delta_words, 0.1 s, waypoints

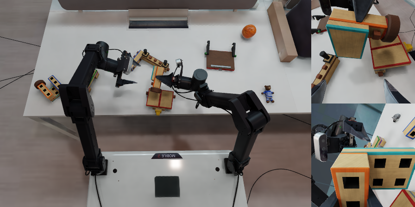R 20 752 418, -97 3 24, 12 92 37, 31. L -85 767 448, 87 50 -4, -19 25 -95, 82. Camera 907, 1 93 36, 100 -1 0

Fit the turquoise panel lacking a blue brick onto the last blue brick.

R left 13 up 8 near 5 tipnear 4 ccw 1 tipleft 2 close 31 L right 13 down 5 near 3 tipnear 1 cw 1 tipright 1 open 1
